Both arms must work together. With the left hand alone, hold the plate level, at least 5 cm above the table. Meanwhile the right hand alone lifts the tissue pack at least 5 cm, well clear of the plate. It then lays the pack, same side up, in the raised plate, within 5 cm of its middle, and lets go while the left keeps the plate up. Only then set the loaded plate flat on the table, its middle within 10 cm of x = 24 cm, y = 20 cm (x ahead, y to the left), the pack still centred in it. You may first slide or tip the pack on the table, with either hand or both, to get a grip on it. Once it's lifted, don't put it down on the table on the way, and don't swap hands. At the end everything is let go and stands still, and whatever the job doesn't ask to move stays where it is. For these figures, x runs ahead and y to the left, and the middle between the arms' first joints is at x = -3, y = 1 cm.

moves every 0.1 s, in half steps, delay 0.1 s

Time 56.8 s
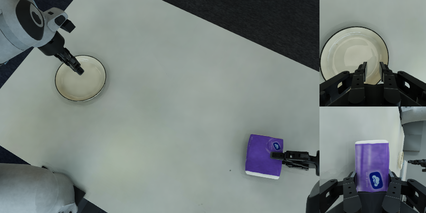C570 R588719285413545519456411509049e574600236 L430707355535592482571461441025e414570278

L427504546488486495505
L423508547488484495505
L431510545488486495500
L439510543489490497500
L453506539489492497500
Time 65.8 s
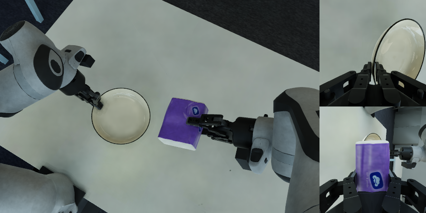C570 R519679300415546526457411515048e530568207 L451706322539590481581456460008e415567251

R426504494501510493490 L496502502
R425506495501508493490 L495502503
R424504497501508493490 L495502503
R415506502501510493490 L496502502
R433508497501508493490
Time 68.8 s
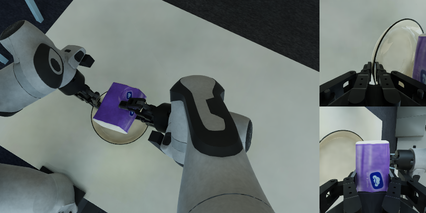C570 R476681310419549533455413520048e520567205 L450706322539590480580456460008e416567252

R504500495
R503498496
R501498497
R501496497
R499496498
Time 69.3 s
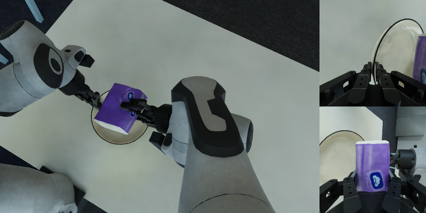C570 R477681310420549533455413520048e520567205 L450706322539590480580456460008e416567252

R499496498
R499496498
R499496498
R501496497
R501496497
R501496497
R499498498
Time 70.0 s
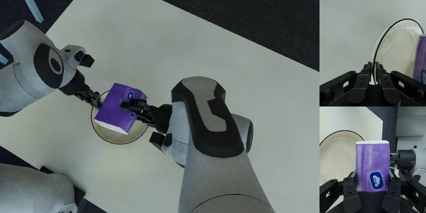C570 R477681310420549533455413519048e520567205 L450706322539590480581456460008e416567252

hold
hold
hold
R492514502 L500504500498500496492
R487530505499498498490 L500506500495500491492
R481548508 L500510500493500488492
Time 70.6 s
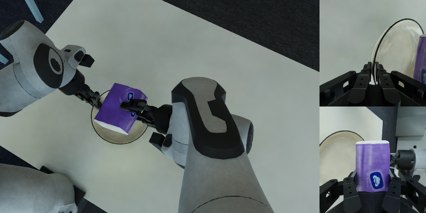C570 R477681310420549534455413519048e520567205 L450706322540590480580456460008e416567252

R477564512 L499514498490500485492
R476574519 L499514498489500483492
R476580524497500495490 L504514498485500481492
R477574528497500495490 L504508500487500484492
R477568533497500495490 L505502502489500488492
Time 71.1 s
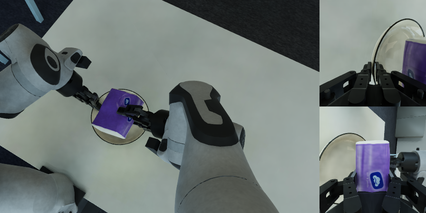C570 R474689309419549533455413519048e521568211 L450709322546586478577449462008e416566257

R477546533497500495514 L504498503494500492492
R477528533499500494514 L504494500494500494492
R474514532496500488526 L504494498494500494492
R475508529496500484520 L504494498494500494492
R484510522491502480511 L504494498494500494492
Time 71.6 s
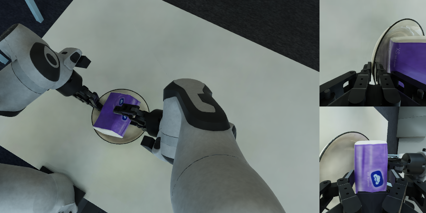C570 R471693311420550533453414519068e521570218 L450710322548585477576447463008e416567260

R496514514488502477500 L502496499
R506516508487502475500
R515514503487500475500
R520512503490500481500
R522510502493502486500
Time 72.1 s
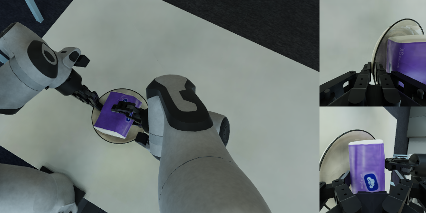C570 R471695311426560530444420522074e520570217 L450709322550583475575444464008e416567261

R523508501495502491500
R528510497494502494500
R532510492494502494500
R537508489494502494500
R537502489495500496500
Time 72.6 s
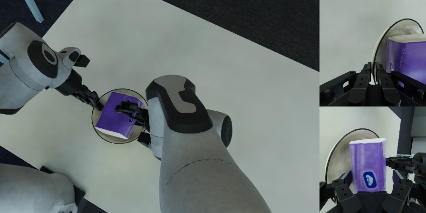C570 R474696311428562530442422523074e520569216 L450709322550583475575444464008e416567261

R535496488
R543482484
R551468477
R565456470495500498506
R576448464495500498506
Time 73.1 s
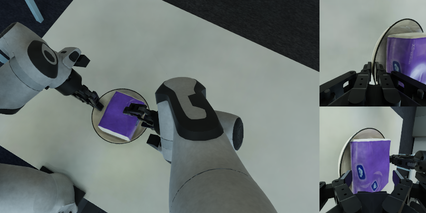C570 R480694309429563530441423523075e520569211 L450709322550583475575444464008e416567261

R573450463
R566454463
R556462466
R548468470
R541476474
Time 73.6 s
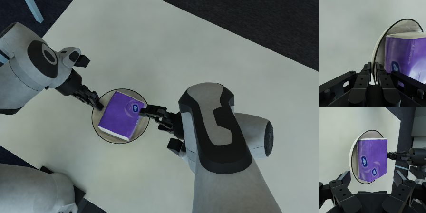C570 R492685305428563530441422522080e520567200 L450709322550583475575444464008e416567261

R534482480
R527490483495500498500
R524492485495500498505
R522494486495500498505
R525494487494500497500
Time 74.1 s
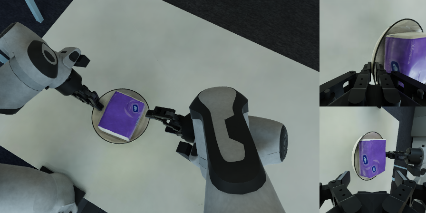C570 R496681303428563531441422522083e519567194 L450709322550583475575444464008e416567261

R525492487494502497500
R525492487492502498500
R521494489493500499500
R518498491493500499500
R514502493495500498500
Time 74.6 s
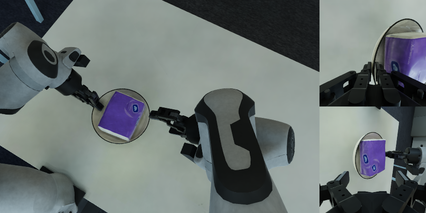C570 R499679301428563531441422522085e519567192 L450709322550583475575444464008e416567261

R512504493494500497500
R511506494494500497500
R511504494494500497500
R509504495
R505502497
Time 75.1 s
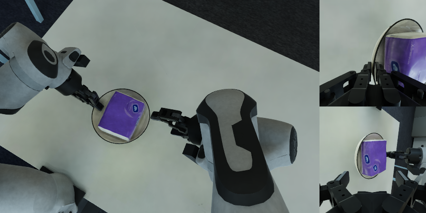C570 R500680301429564530441423523085e519567192 L450709322550583475575444464008e416567261

hold
hold
hold
hold
hold
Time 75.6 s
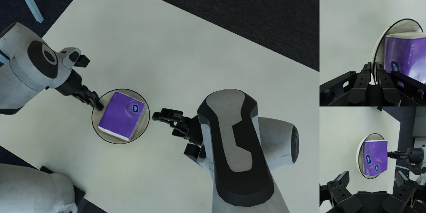C570 R500680300429564529441423525085e519567192 L450709322550583475575444464008e416567261

hold
hold
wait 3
L500518500
L500536500
L502560499
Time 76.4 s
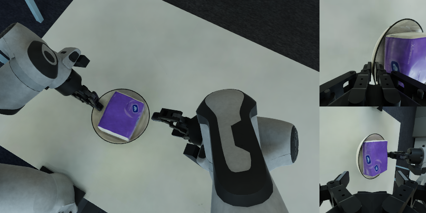C570 R500680300429564529440423525085e519567192 L450710322550583475575445464008e416567262

L504580500
L506588499
L507590501
L510576506
L510562510
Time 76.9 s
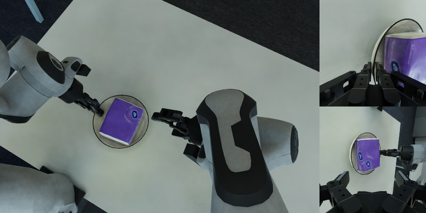C570 R500680300429564529440423525085e519567192 L449721321550584476575445464008e418569273

L512546514
L512536514
L513526511
L512518510
L509516509500502500518
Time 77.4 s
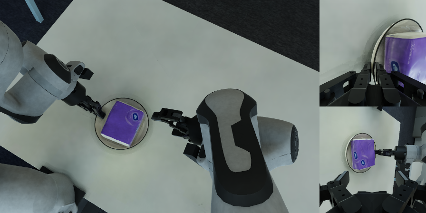C570 R500680300429564529440423524085e519567192 L449727321549583476575445464008e420571282

L506514511500502500518
L507514510498502501517
L506514508498500501508
L498502508
L490488510
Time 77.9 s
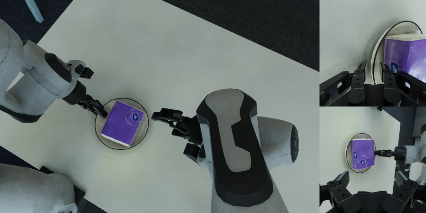C570 R500680300429564529440423524085e519567192 L449727322550584476575445463026e419571282

L474464516
L459440522
L450416524496500500518
L444402527495498498518
L444402523495498498540
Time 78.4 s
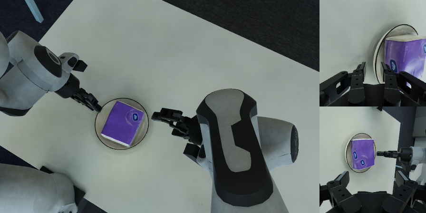C570 R500680300429564529440423524085e519567192 L444720326549584476575446462033e417569276

L447408519494498501535
L458428511494500501538
L467446506493500504530
L479470500493500504521
L486486496492500502512
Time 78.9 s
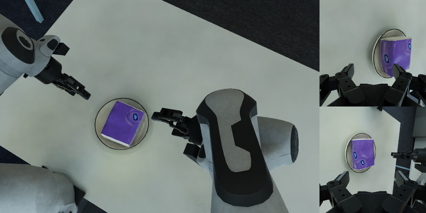C570 R500680300429564529440423524085e519567192 L436705331550584478574445462077e413567262

L490496494490500503500
L489502492490500503500
L489502492490500503500
L490502494490500503500
L491502496492500502500
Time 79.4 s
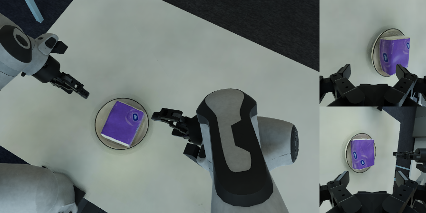C570 R500680300429564529440423524085e519567192 L436704330550583477574445462085e413567261

L494502501
L496504502
L499506503
L501506502
L500504500
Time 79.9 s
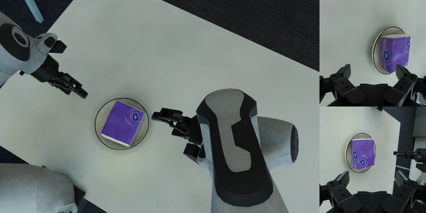C570 R500680300429564529440423524085e519567192 L435704330550583475575444464085e413567262

hold
hold
hold
hold
hold
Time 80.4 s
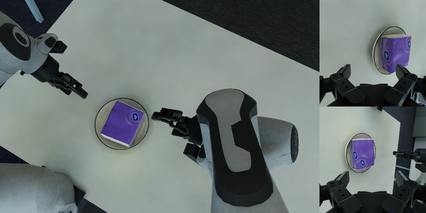C570 R500680300429564529441423524085e519567192 L435704330550583474575444464085e413567263

hold
hold
hold
hold
hold
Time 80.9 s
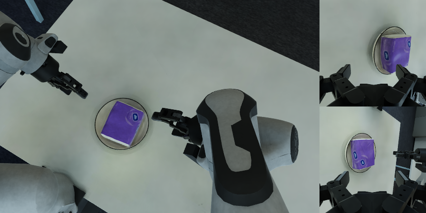C570 R500680300429564529441423525085e519567192 L435704330550583474575444464085e413567263

hold
hold
hold
hold
hold
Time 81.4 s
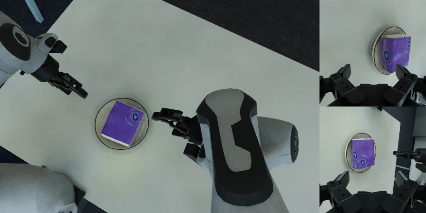C570 R500680300429564529441423525085e519567192 L435704330550583474575444464085e413567263

done
